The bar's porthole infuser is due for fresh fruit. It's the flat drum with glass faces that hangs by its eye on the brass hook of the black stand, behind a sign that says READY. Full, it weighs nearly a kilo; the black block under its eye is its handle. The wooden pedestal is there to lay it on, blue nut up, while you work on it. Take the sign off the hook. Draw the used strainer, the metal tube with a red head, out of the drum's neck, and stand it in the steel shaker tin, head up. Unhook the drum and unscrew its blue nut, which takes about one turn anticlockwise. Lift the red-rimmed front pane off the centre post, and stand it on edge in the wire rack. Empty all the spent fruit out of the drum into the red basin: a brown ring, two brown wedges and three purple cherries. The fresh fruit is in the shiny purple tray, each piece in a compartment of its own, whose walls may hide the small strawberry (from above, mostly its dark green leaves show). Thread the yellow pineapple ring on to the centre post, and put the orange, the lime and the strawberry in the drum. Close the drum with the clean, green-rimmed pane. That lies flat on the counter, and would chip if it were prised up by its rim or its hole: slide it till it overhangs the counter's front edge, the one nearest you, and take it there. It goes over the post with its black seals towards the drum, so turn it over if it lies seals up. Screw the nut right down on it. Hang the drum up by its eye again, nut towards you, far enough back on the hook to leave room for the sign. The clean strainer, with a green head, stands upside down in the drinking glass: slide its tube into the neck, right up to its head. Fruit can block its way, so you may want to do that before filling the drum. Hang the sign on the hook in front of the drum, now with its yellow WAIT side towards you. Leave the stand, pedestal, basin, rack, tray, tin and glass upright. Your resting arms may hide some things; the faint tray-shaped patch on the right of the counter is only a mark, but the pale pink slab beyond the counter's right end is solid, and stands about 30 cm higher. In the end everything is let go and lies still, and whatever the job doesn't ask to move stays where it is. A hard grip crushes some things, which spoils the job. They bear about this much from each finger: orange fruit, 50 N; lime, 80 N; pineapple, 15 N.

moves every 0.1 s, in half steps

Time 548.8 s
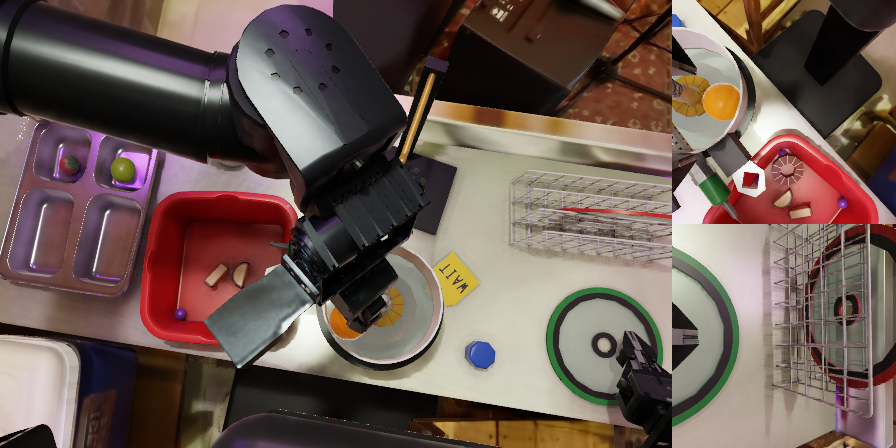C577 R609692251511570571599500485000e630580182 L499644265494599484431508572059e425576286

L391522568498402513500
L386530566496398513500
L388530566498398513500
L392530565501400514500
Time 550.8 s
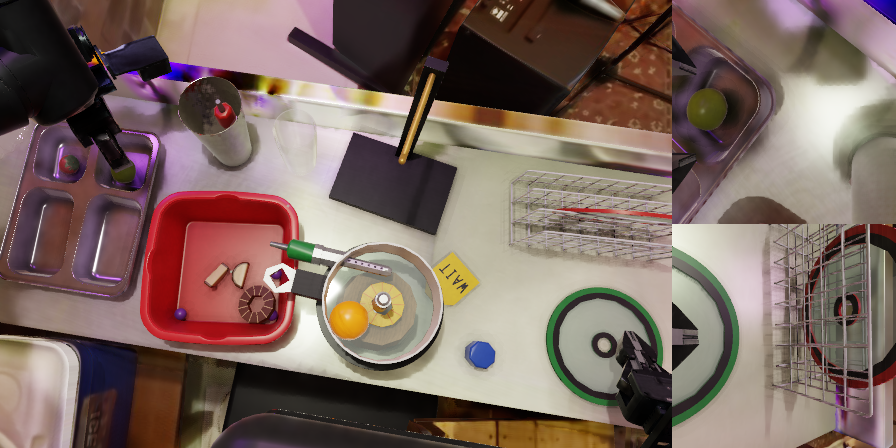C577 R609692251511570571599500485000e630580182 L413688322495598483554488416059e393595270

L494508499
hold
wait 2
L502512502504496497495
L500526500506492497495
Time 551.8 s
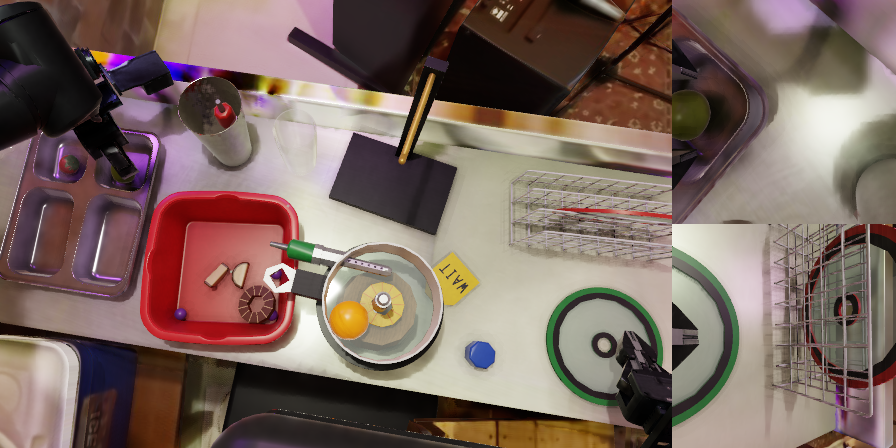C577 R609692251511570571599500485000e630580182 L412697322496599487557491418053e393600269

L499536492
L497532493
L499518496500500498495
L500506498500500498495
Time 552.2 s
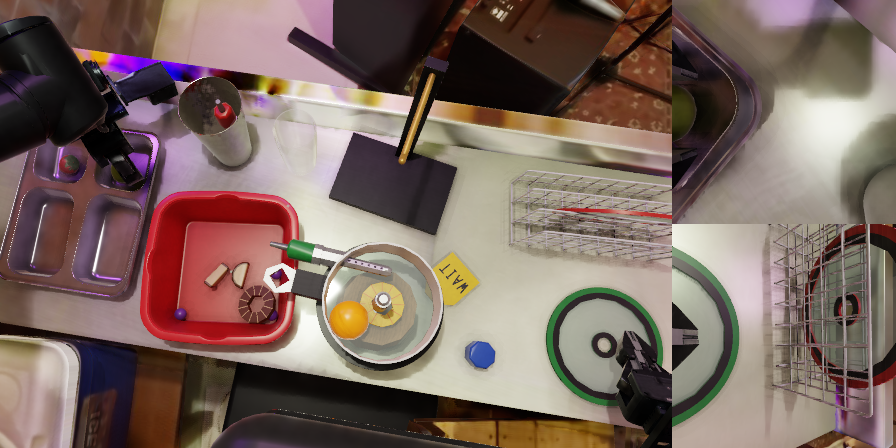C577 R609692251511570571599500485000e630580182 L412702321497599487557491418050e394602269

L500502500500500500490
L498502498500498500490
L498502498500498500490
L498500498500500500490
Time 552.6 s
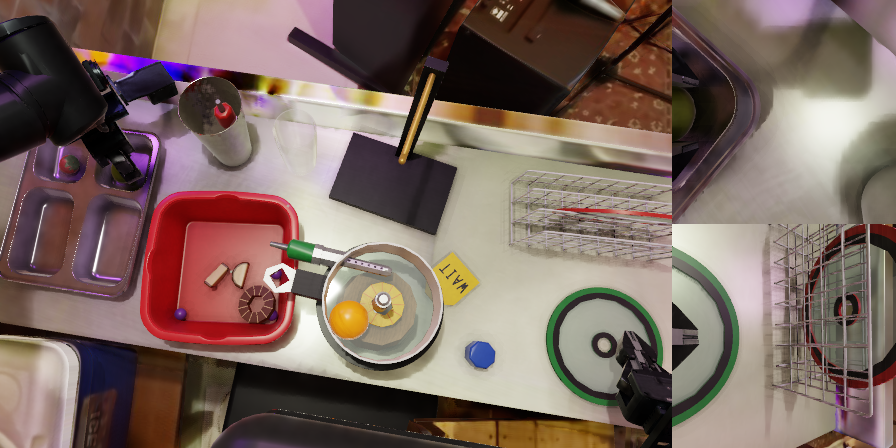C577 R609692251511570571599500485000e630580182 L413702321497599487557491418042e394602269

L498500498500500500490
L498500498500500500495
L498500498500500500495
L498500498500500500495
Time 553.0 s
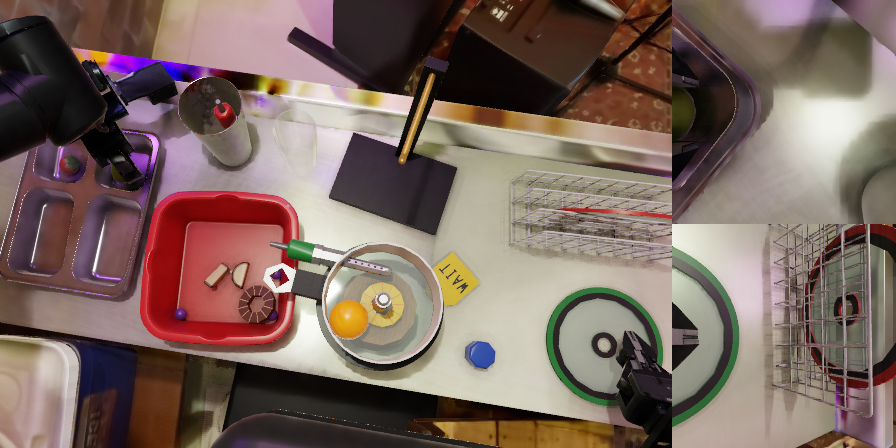C577 R609692251511570571599500485000e630580182 L412702321497599487557491418042e394602269

L498500498500500500505
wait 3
L500484502
L501468504
L502444510
L502428510
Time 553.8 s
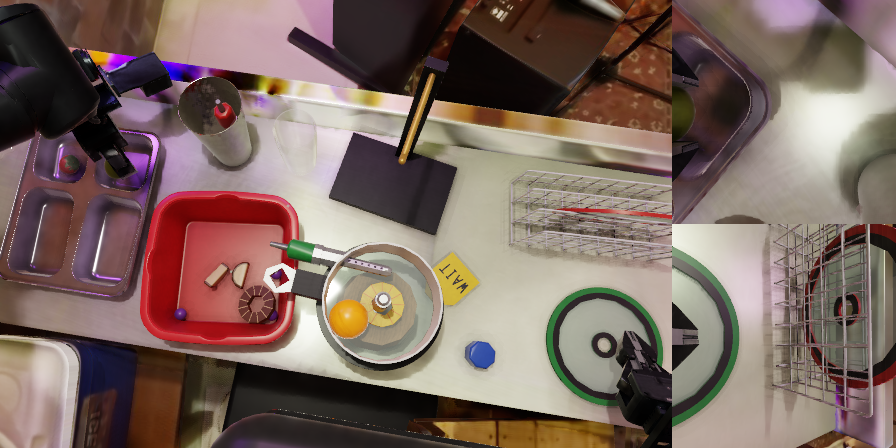C577 R609692251511570571599500485000e630580182 L412694321497599486557490418042e392598269

L513406514
L523394514
L548396505504504499500
L566404492506506497500
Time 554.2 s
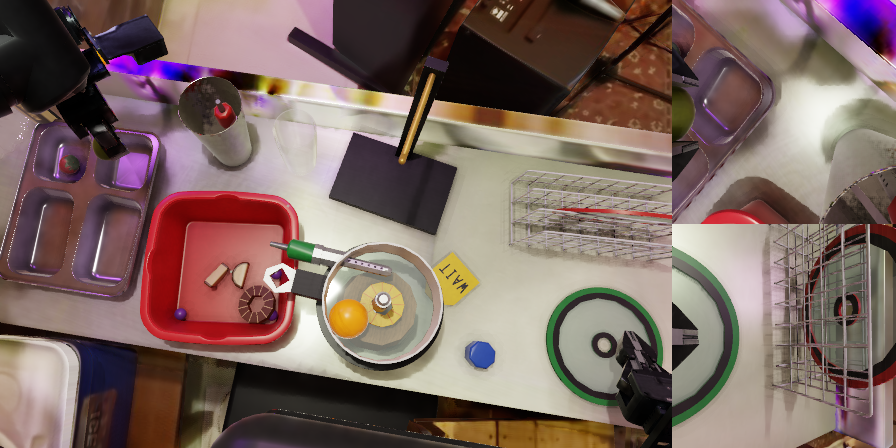C577 R609692251511570571599500485000e630580182 L419675321497599486556490418042e391591269

L592430468508512490500
L605450452512516488500
L610464438510516488500e505484505
L609466441510516488500e513470514
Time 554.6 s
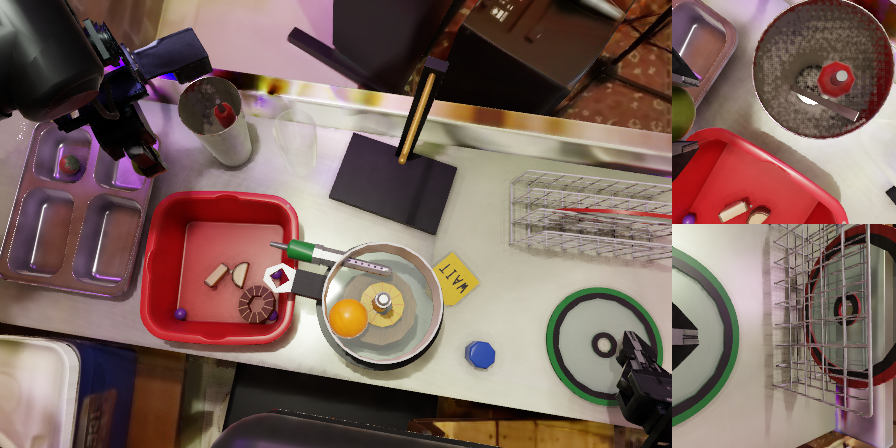C577 R609692251511570571599500485000e630580182 L439666311504600492548491413042e391589269

L615456443512518490500
L621454440512520488500
L619456441512518488500
L611462442510516488500e533452524
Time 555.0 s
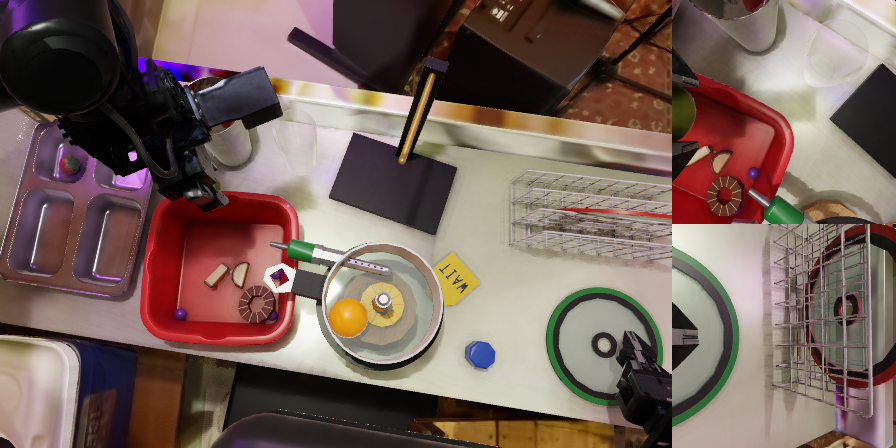C577 R609692251511570571599500485000e630580182 L464657298513599499537495407042e396585273

L609464443508518488500e540436527
L601462444511518492500
L605464441508518490500
L609466441506518489500
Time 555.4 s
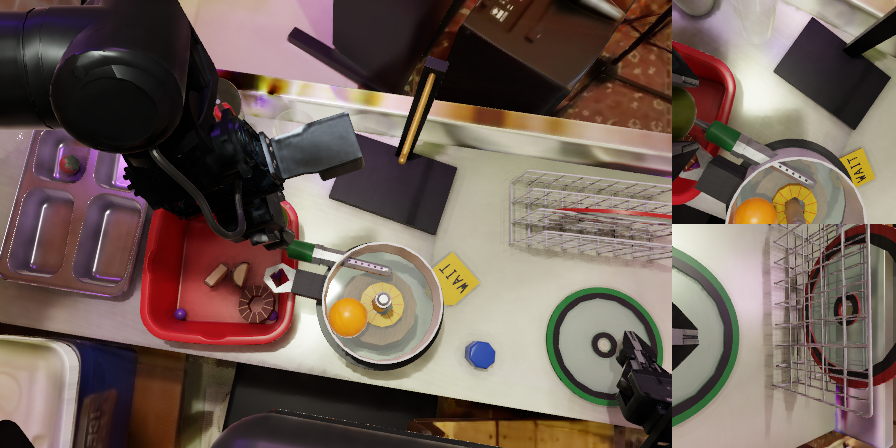C577 R609692251511570571599500485000e630580182 L486650285521598503525497403042e406575279

L611466440502518489500e575452530
L611466440500518490500e583450527
L609466443500516490500
L609466443500516488500
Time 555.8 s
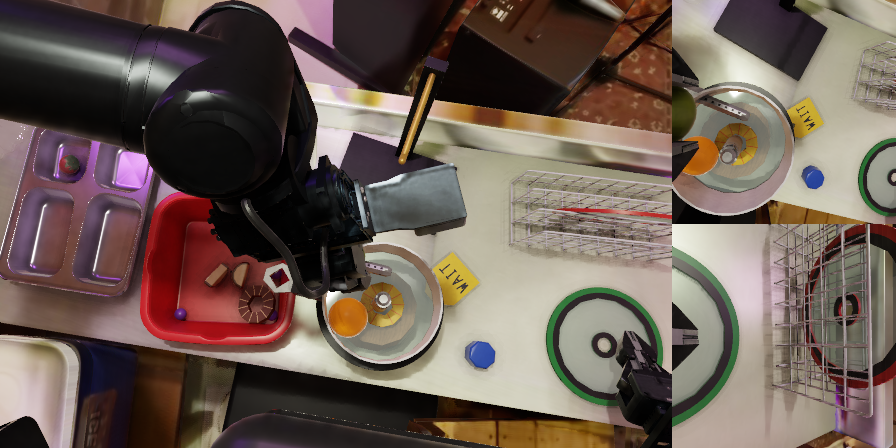C577 R609692251511570571599500485000e630580182 L509643272529596499513495401042e423568285

L608470447500516488500
L604476450498516488500
L567514469499510492500e561498509
L532552486e534518508
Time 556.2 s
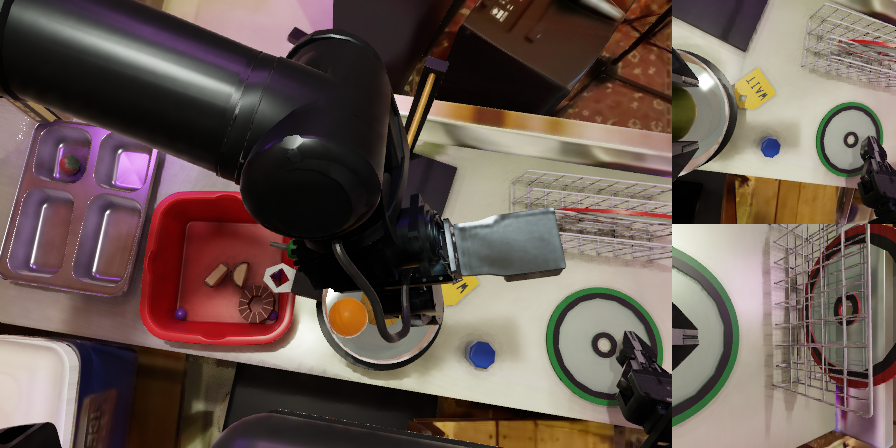C577 R609692251511570571599500485000e630580182 L527642265537593496505494400042e437567288

L507576493
L504582491
L500574492
L500562492
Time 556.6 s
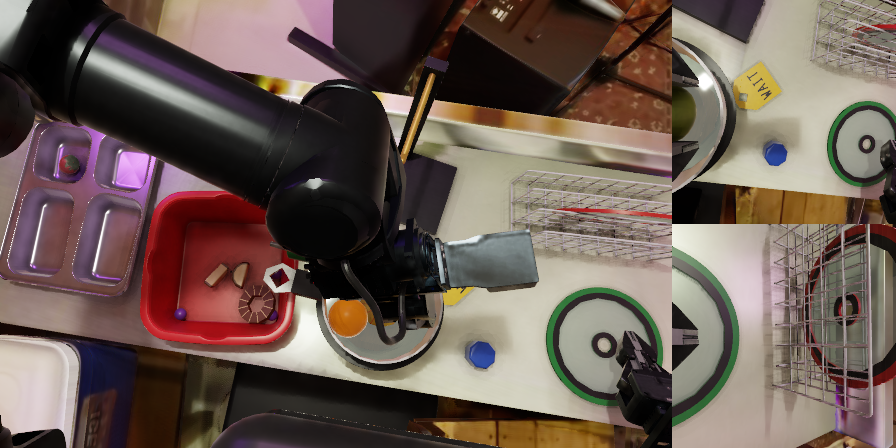C577 R609692251511570571599500485000e630580182 L528657264536593496504494400042e439575289

L501554496
L501550496
L501546496
L501540496
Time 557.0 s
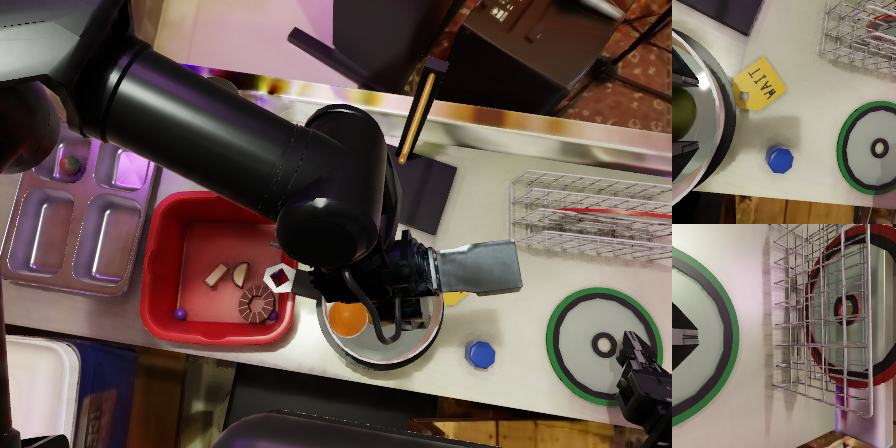C577 R609692251511570571599500485000e630580182 L528667264536593496504494400042e440582290

L501524496498500500514
L501508496498500500509
L502502500500500500505
hold
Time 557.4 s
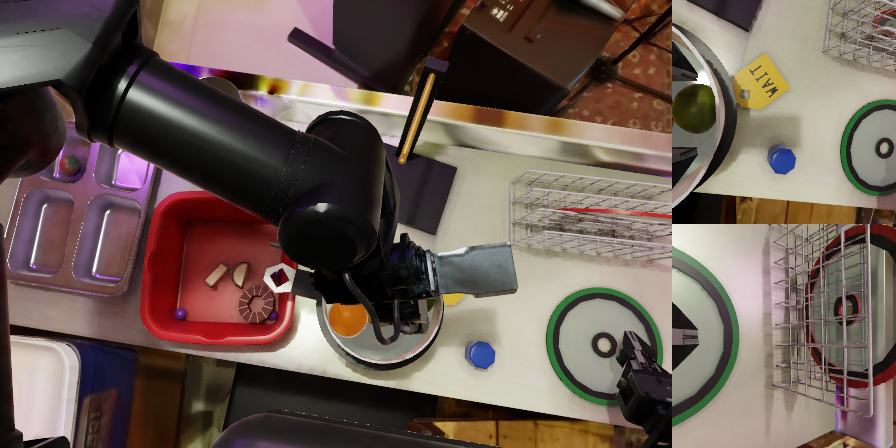C577 R609692251511570571599500485000e630580182 L528669264536593495504493400051e441583290

hold
hold
hold
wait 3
L500478500
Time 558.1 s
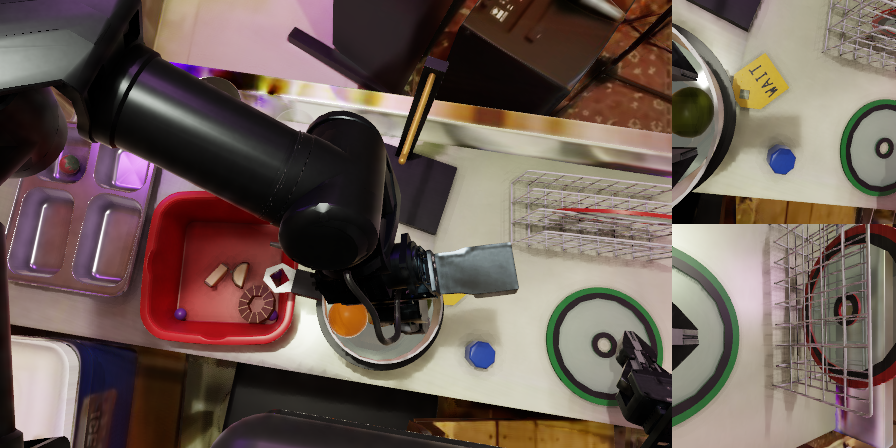C577 R609692251511570571599500485000e630580182 L528668264536593495504493400051e441582290

L498456500
L499432504
L497418505
L495396507
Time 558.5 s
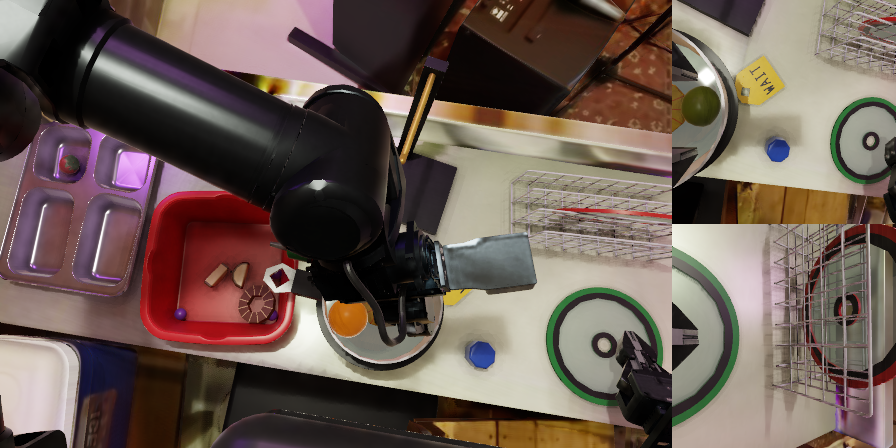C577 R609692251511570571599500485000e630580182 L527655263535593494505492400051e438574289

L489380508
L454420527505502503500
L418464542507502505500
L391500549506500509500
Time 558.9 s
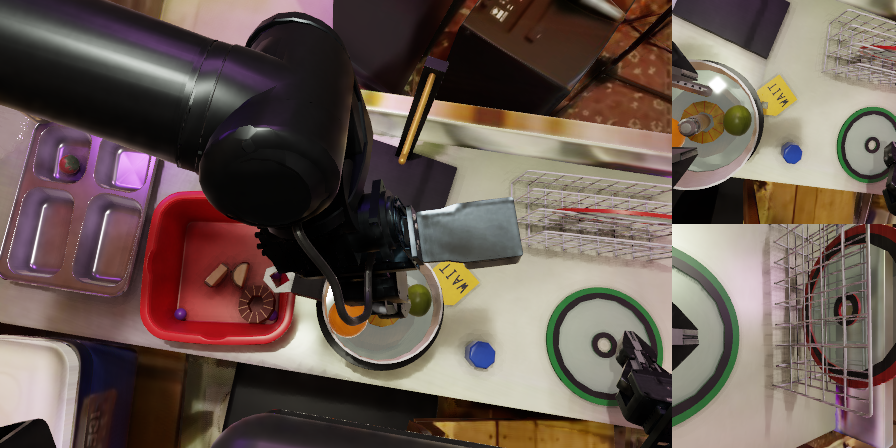C577 R609692251511570571599500485000e630580182 L515642269532595496504495400051e428566285

L381516549504500509500e401500472
L377524550504500509500e400508466
L373524551504500511500
L375526550502500512500
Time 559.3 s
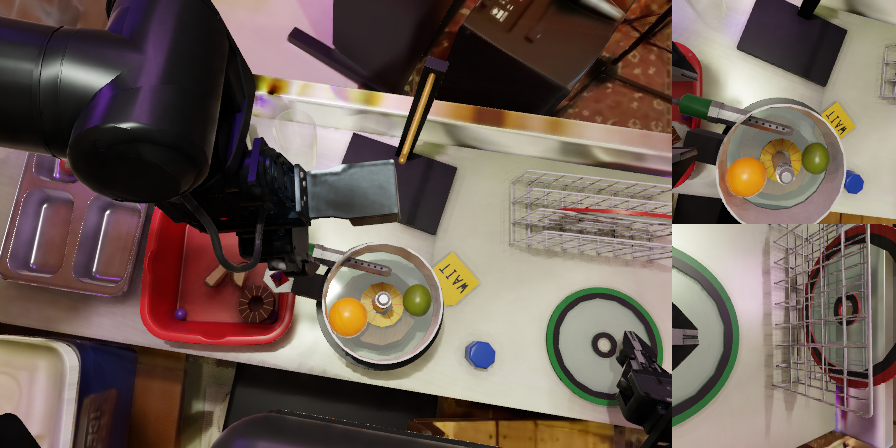C577 R609692251511570571599500485000e630580182 L489647281524597499503499400051e408568279

L379528549500498512500
L388526544498498513500e430512454
L396526540498500513500e440502454
L391528545497500515500
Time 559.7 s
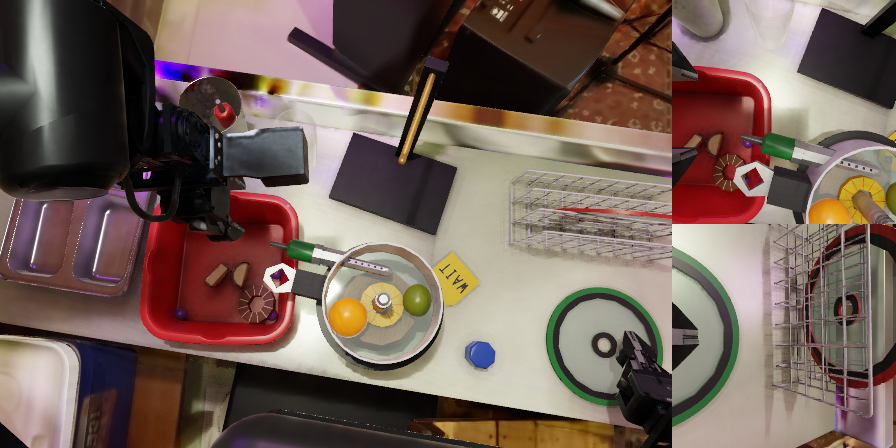C577 R609692251511570571599500485000e630580182 L466653292515599499502498400051e394572270

L385530548495500517500
L381534549494500520500
L381536551493500518500
L378538554494498520500
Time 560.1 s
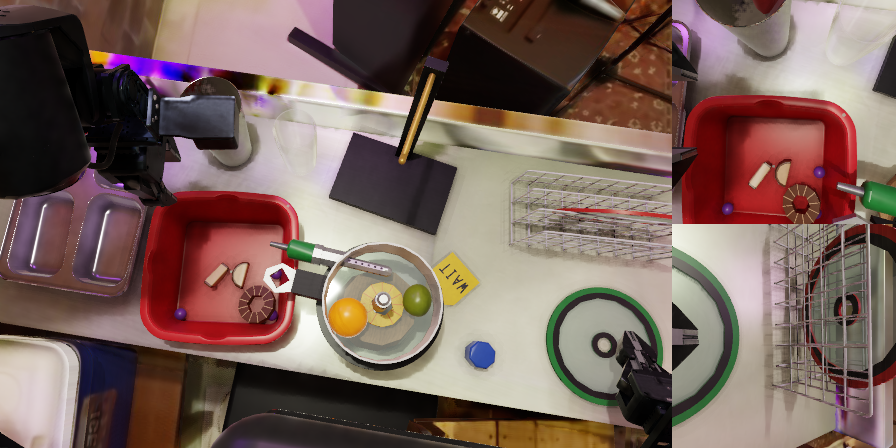C577 R609692251511570571599500485000e630580182 L442660303502600495501495400051e387573263

L378536554494498520500
L378536554494500520500
L376536556494498520500
L378536556494498520500
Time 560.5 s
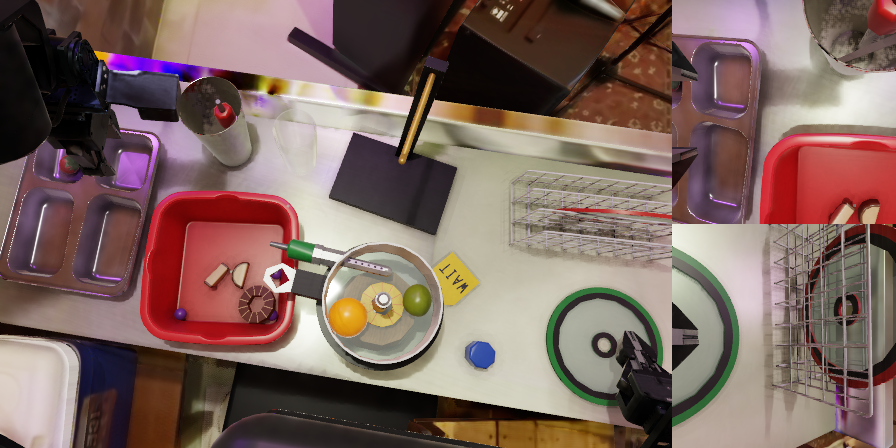C577 R609692251511570571599500485000e630580182 L418667315488599491501491400051e385574261

L379534558494498520500
L389544548495498517500
L401552537495500515500
L426570516496500509495
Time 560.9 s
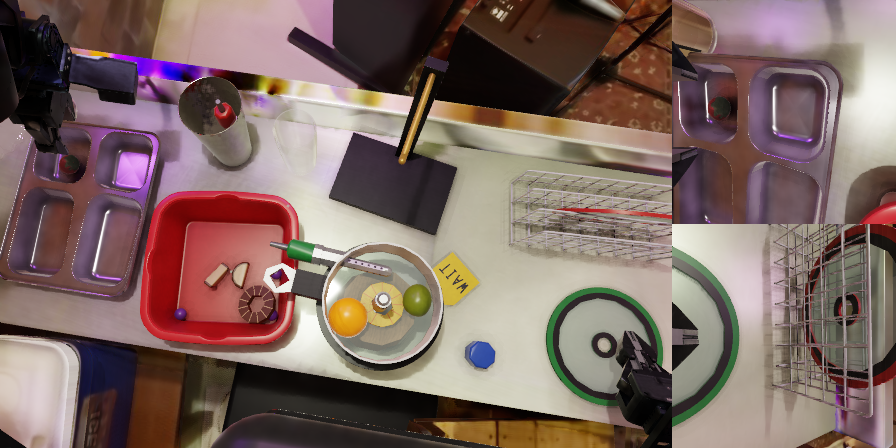C577 R609692251511570571599500485000e630580182 L397677325477597488501488401050e388576265

L443582503499498504495
L462574491
L472558493
L487530496
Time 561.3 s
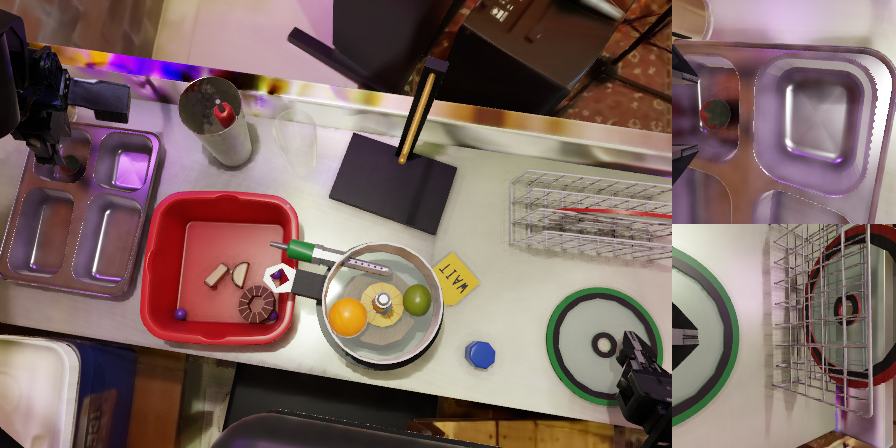C577 R609692251511570571599500485000e630580182 L389690325476596487502488401046e390582268

L497508496
hold
hold
L500512502500498502495
L498526500499498504495
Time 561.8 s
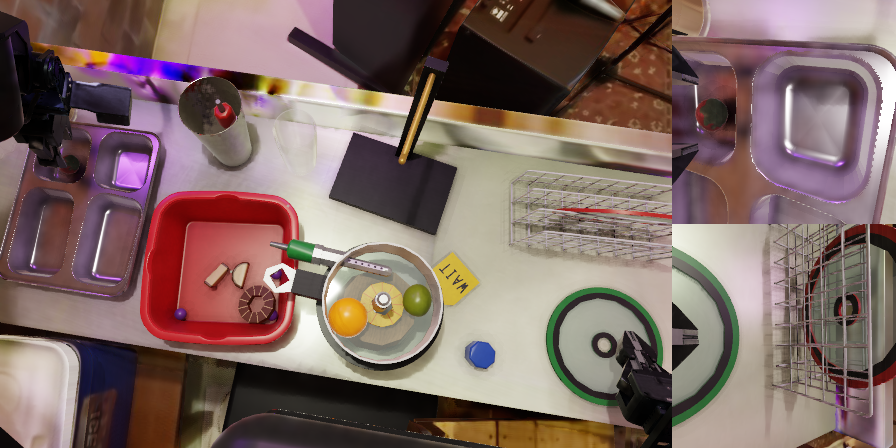C577 R609692251511570571599500485000e630580182 L389692325475596487503487401044e391584269

L495536497497498505495
L493538495
L491536494
L488536492
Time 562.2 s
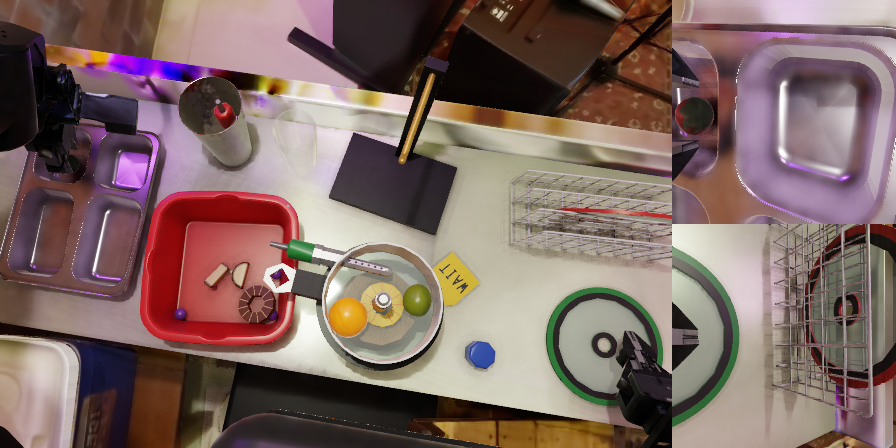C577 R609692251511570571599500485000e630580182 L387699324473595486504487401040e393588271

L491532494
L493528495
L495516497500500500495
L500506498500500500495
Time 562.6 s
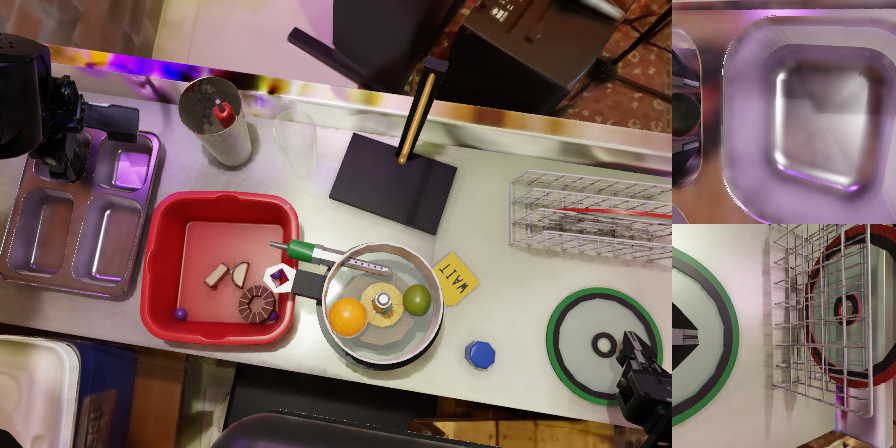C577 R609692251511570571599500485000e630580182 L386704323473595486504486401038e394590272

L500500500500500500494
L500500500500500500494
L500500502500500500494
L500500500500500500494
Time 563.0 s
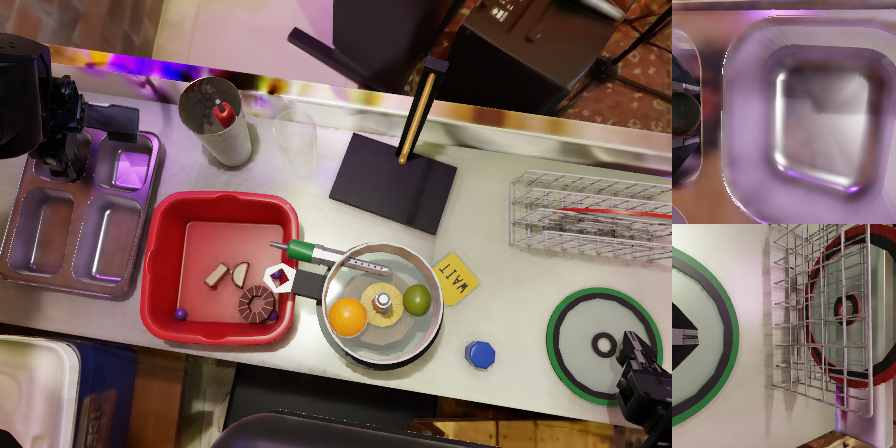C577 R609692251511570571599500485000e630580182 L386704323473595486504486401032e394590272

L500500500500500500494
L500500500500500500495
L500500500500500500495
L502500500500500500507
hold
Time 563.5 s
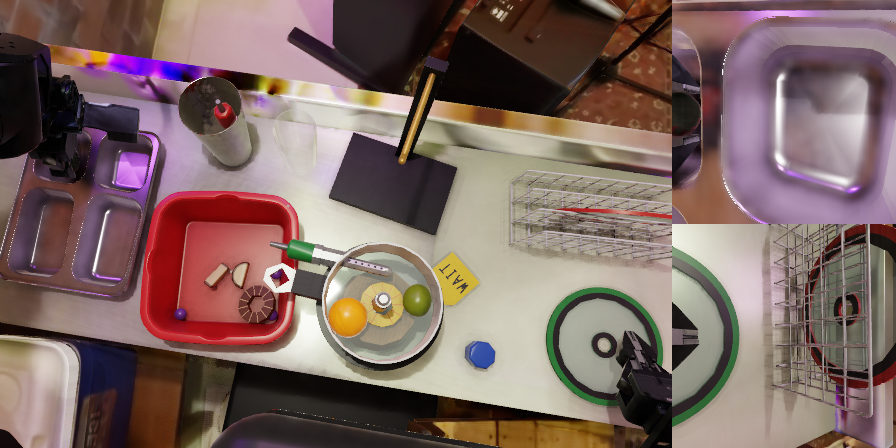C577 R609692251511570571599500485000e630580182 L386704323473595486504486401031e394590272

hold
hold
L504484501
L509468504
L512442510
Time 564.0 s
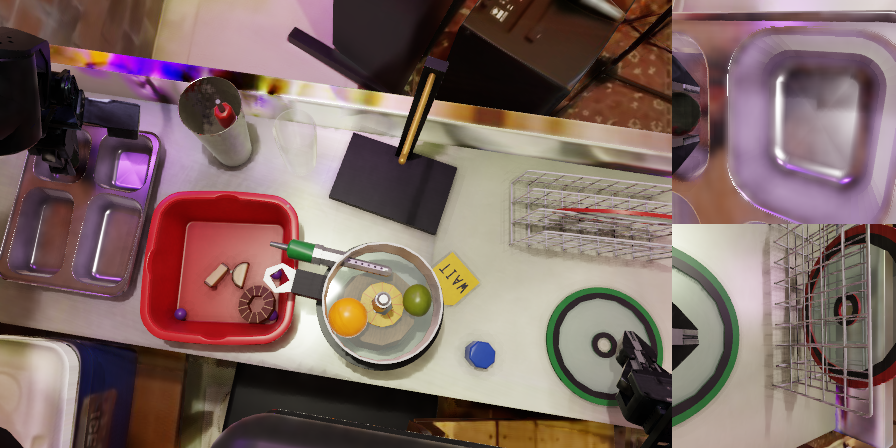C577 R609692251511570571599500485000e630580182 L387699323473595485503486401031e394587271

L514428512
L529408515
L543396514
L565400502501506496500
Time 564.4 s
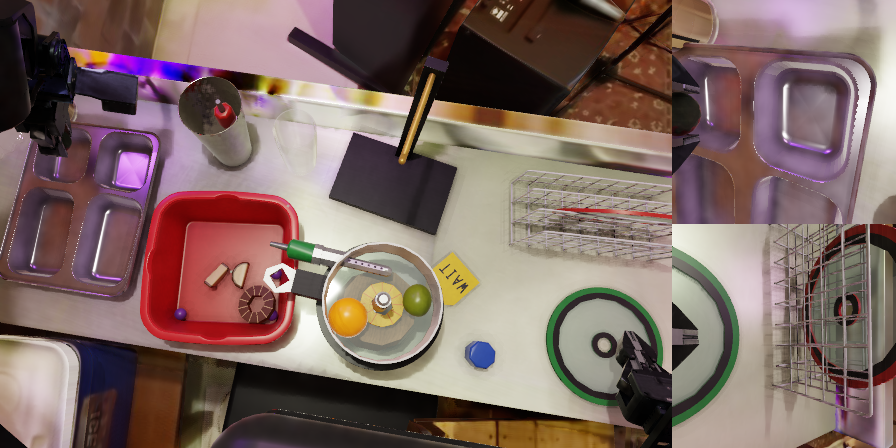C577 R609692251511570571599500485000e630580182 L394681325473595485503485401031e391578268

L579410487500512492500
L594434462501522484500
L603452444500532480500e463488454
L607462429498534478500e463500456
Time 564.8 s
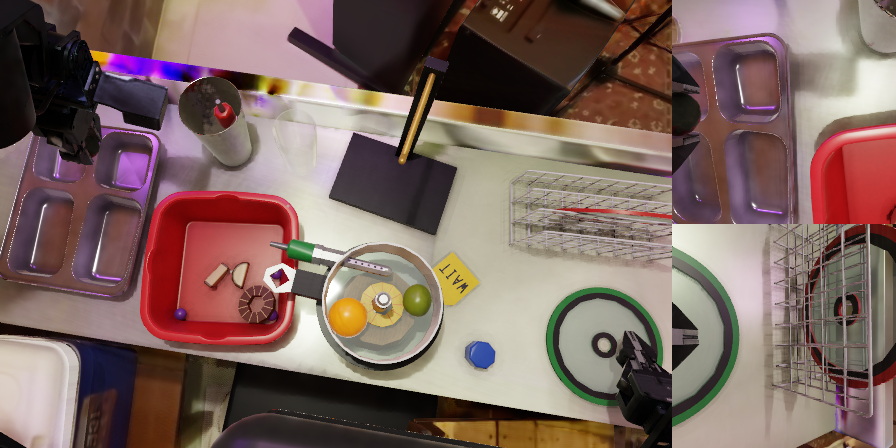C577 R609692251511570571599500485000e630580182 L414669315481597488484485403031e386572262

L611462432497534476500
L611460432497536476500
L609460432498536478500
L609462432498534478500
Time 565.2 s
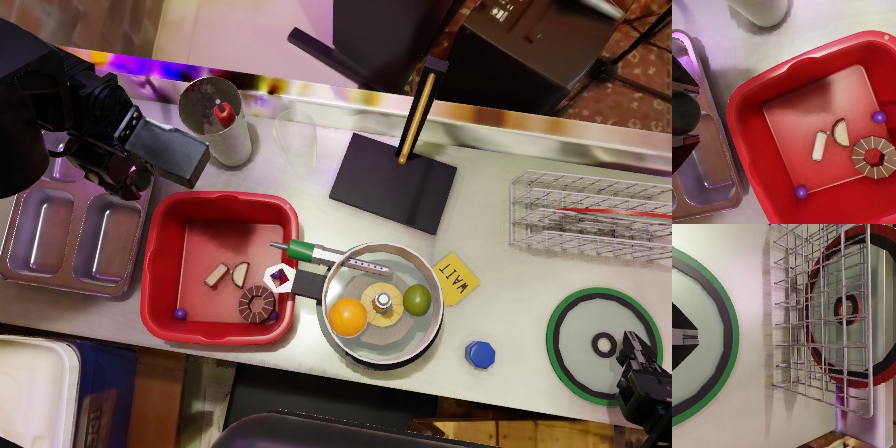C577 R609692251511570571599500485000e630580182 L437662301494599489458487410031e383571257

L609462432498534478500
L609462432498536478500
L609462432498536478500
L609464432497536482500
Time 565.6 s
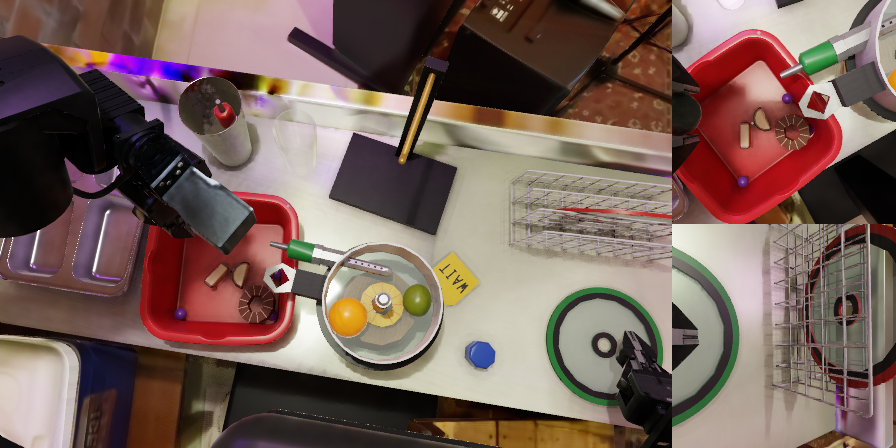C577 R609692251511570571599500485000e630580182 L460654286507599486435494424031e386568260

L609468432497536486500
L612472434497536493500
L612474436495536497500
L615478439496538501500e616476576
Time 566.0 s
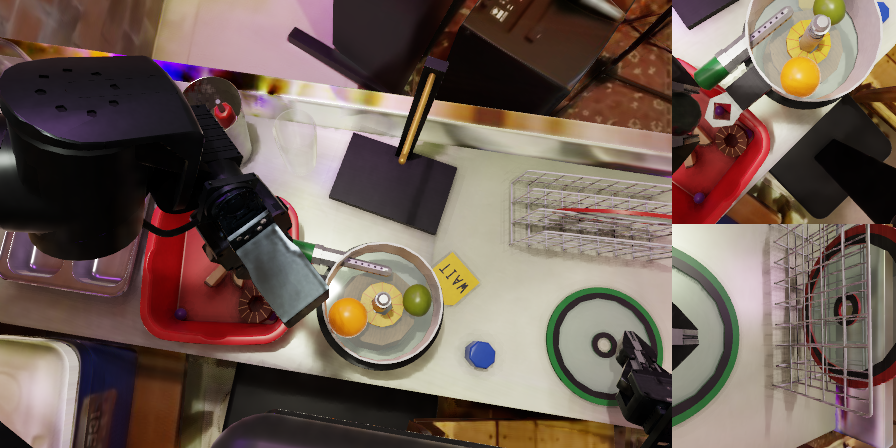C577 R609692251511570571599500485000e630580182 L483648273507598481418495443031e403561272

L617480441495536505500e632484573
L621482440493536507500
L621482440495536507500
L615486443495534507500
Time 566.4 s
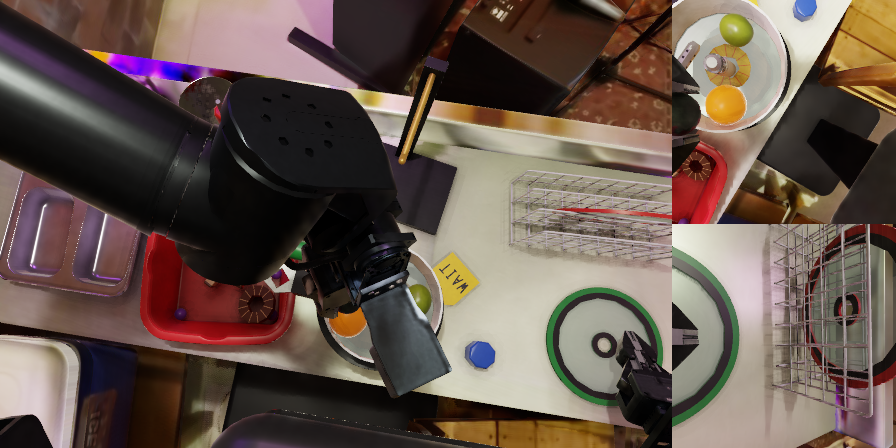C577 R609692251511570571599500485000e630580182 L507645260496597476407488466031e431558284

L612490446493532507500
L573524464494520503500
L533556480498508500500
L504574491e524560518
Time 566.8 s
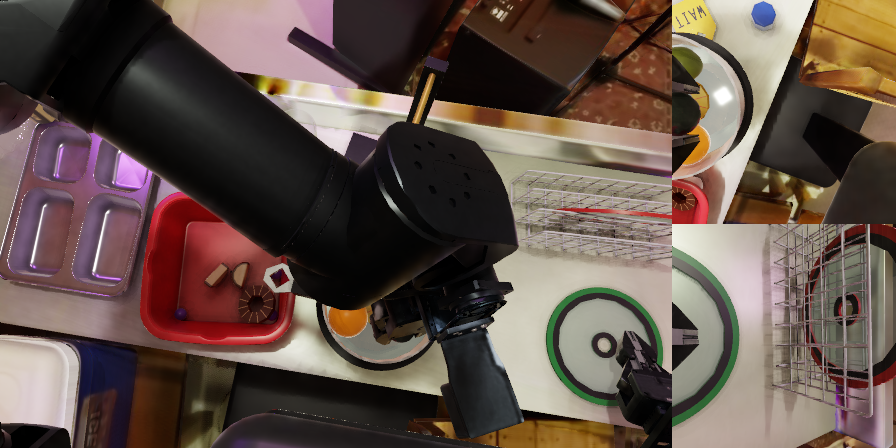C577 R609692251511570571599500485000e630580182 L519651254491597475403486478031e450563286

L499580494e516570517
L496574491
L497564493
L497554496
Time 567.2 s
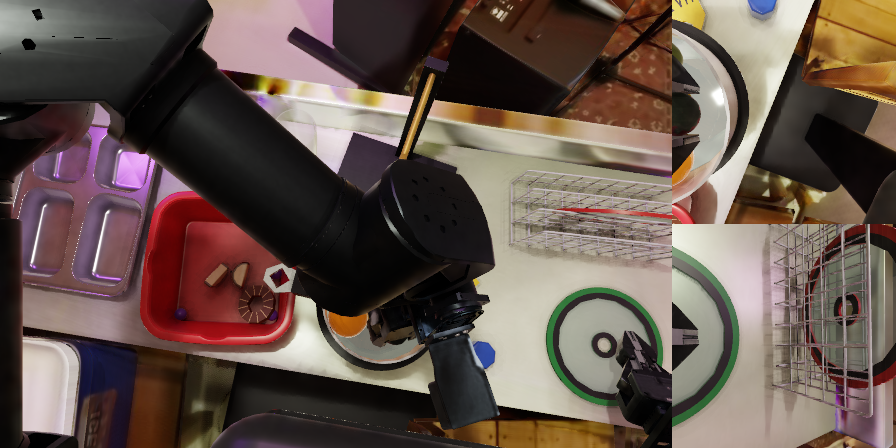C577 R609692251511570571599500485000e630580182 L519665253491596475403485479031e453573289

L498550498e501552506
L498546498e497554507
L497542494
L498524498498500500514
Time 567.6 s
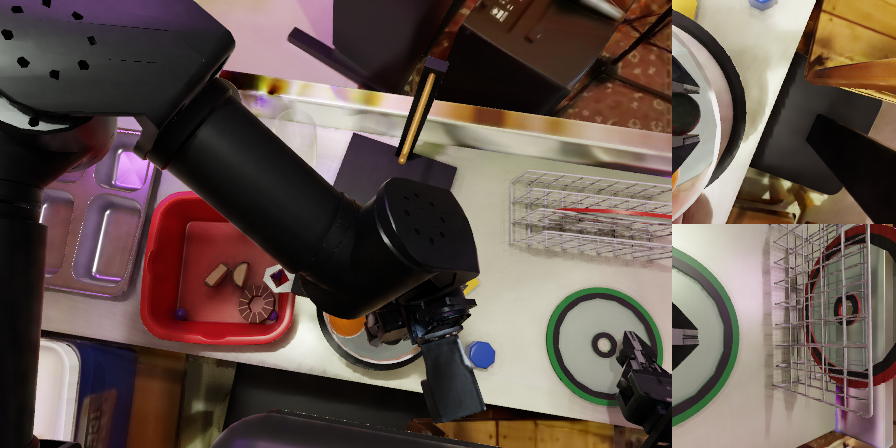C577 R609692251511570571599500485000e630580182 L519673253491596474403485479033e453581290

L498508500500500500509
L500500502500500500505
hold
hold
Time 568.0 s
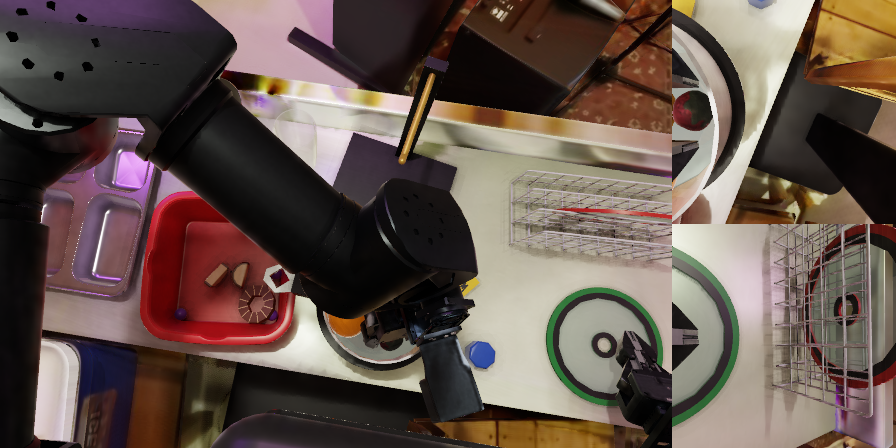C577 R609692251511570571599500485000e630580182 L519674253491596474403485479041e453581290

hold
L500482502
L500462502
L503438504e480486502
L503424506e476484501
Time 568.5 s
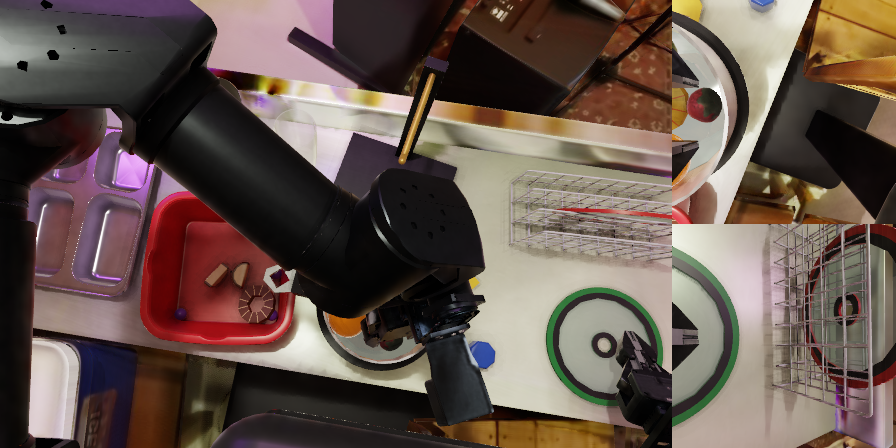C577 R609692251511570571599500485000e630580182 L519665253489596474404484479041e450578289

L505406503
L505392505
L480404524500482492500
L452422538499464486500
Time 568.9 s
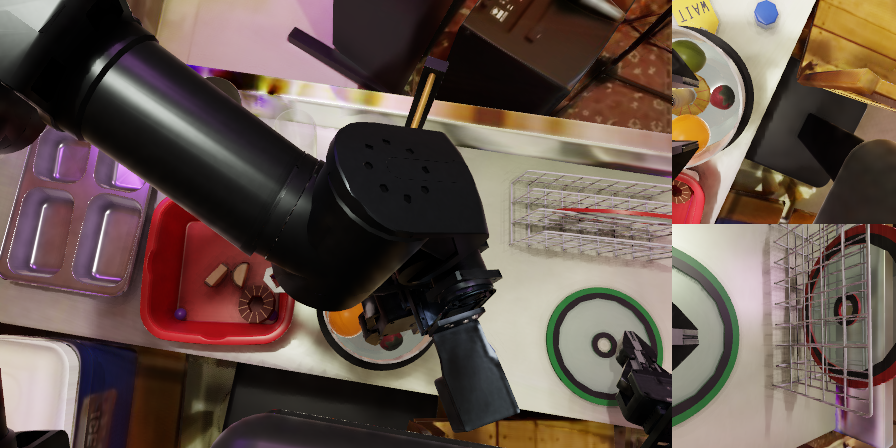C577 R609692251511570571599500485000e630580182 L516646255495596472405486471041e439572288

L418448550495446483506
L401464556494436479506
L389472560492430477508
L391474557492432477505
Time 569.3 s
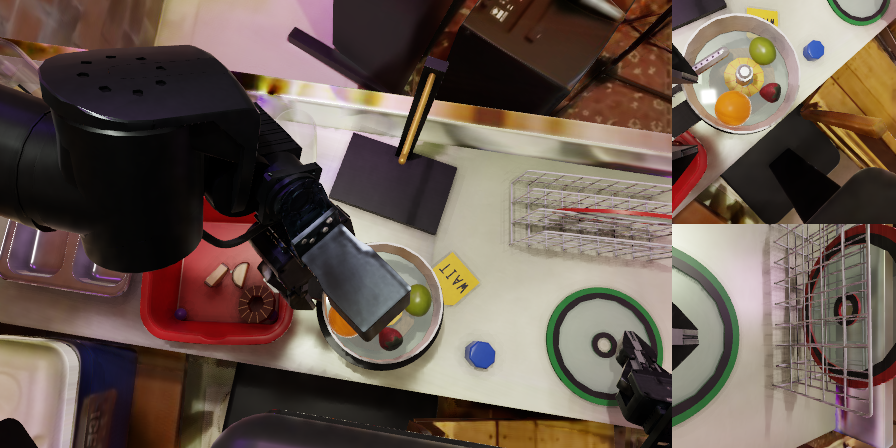C577 R609692251511570571599500485000e630580182 L495638267523593471428496431048e404574277

L391474557492432479507
L392474555492432479505
L420482542495450483505
L448488528498466488500
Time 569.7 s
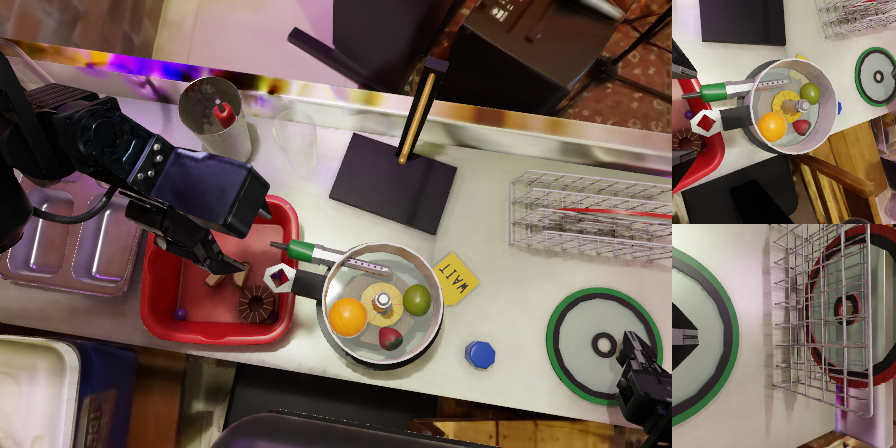C577 R609692251511570571599500485000e630580182 L477634277545587481461500408054e379580254

L478494510499484496500
L493498503
hold
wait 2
R500514500
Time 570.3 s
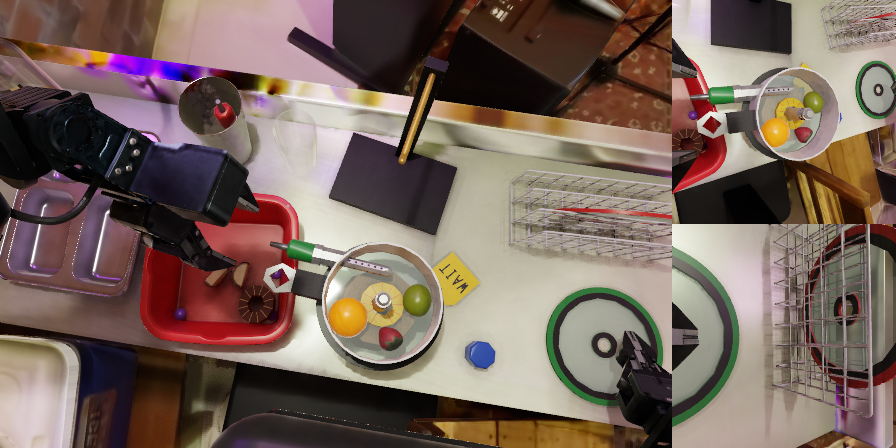C577 R609692251510570571599500485000e630581182 L475633278547587483465500406055e377581251

R500530498
R497542496
R497548496
R500540498
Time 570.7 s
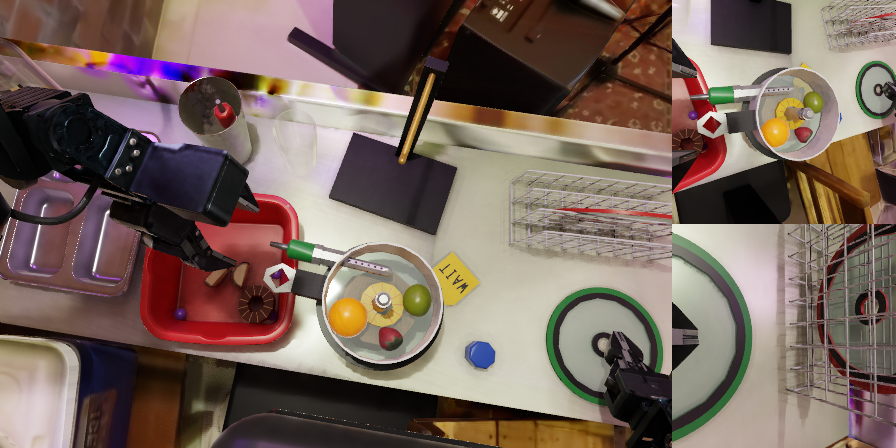C577 R608700251510569571599500485000e630588183 L475633278547587483465500406055e377581251

R500530498
R500518498
R497514496
R492508489
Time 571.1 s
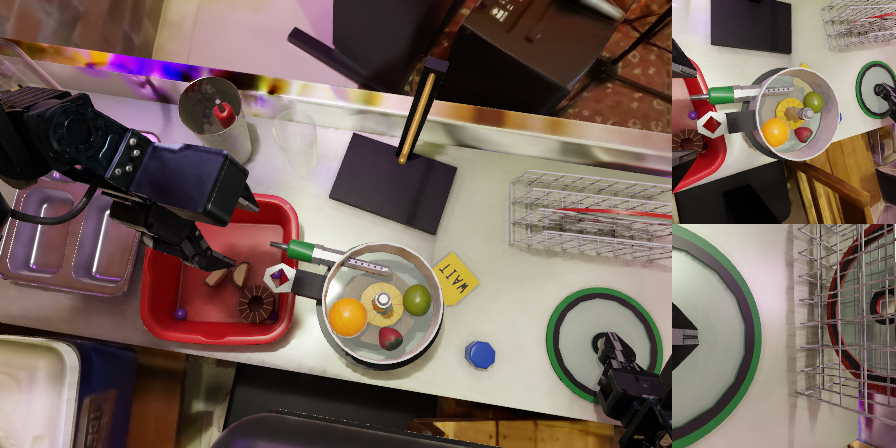C577 R608703251511569571599500485000e630592184 L475633278547587483465500406055e377581251

R486504482
R476502472
R467502464
R462504458
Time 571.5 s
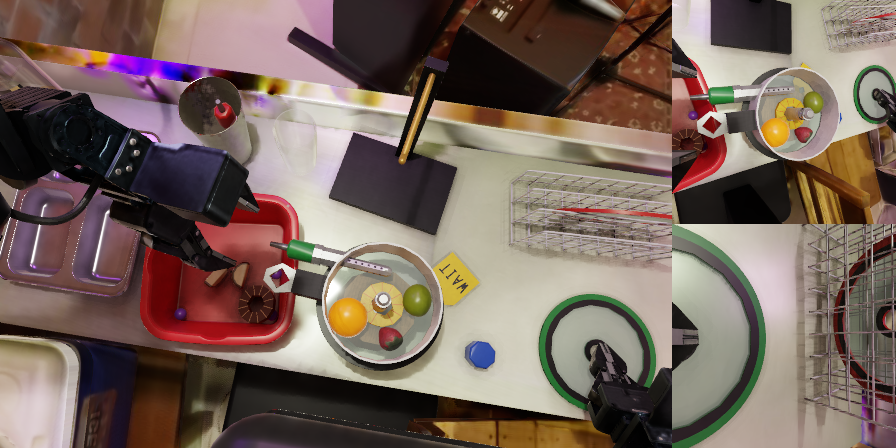C577 R604703246511569572599500485000e630593183 L475633278547587483465500406055e377581251

R464504458
R464504458
R464504458
R466504462
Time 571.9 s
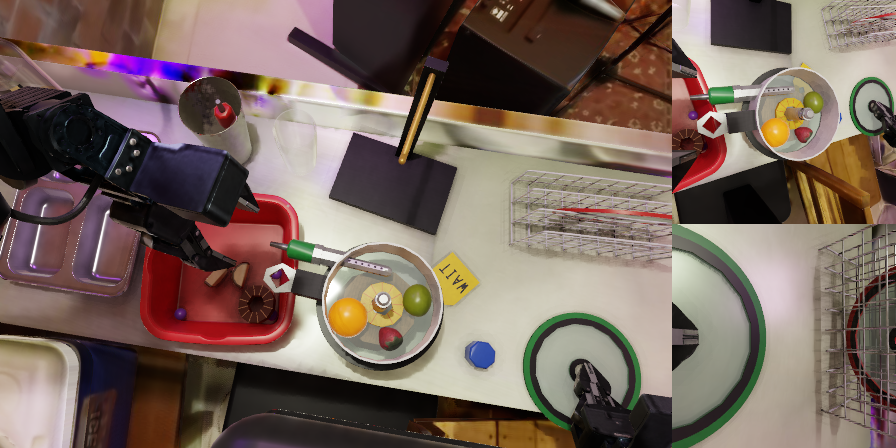C577 R597703238511569572599500485000e629595183 L475633278547587483465500406055e377581251

R471504465
R482504479
R492504489
hold
